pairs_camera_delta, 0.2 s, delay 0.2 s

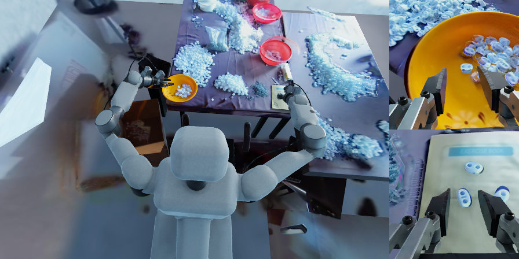R 603 -241 1433, 7 -27 96, 99 11 -4, 34. L -162 -327 1409, 65 -9 75, 54 75 -38, 35. Camera 1174, 1 -46 -89

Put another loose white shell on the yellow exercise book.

R: position x=+2 y=-13 z=-25 rotation rx=+0.0 ry=+0.1 rz=+0.0 grip=+1 | L: position x=+0 y=+0 z=+0 rotation rx=+0.0 ry=+0.1 rz=+0.1 grip=+1
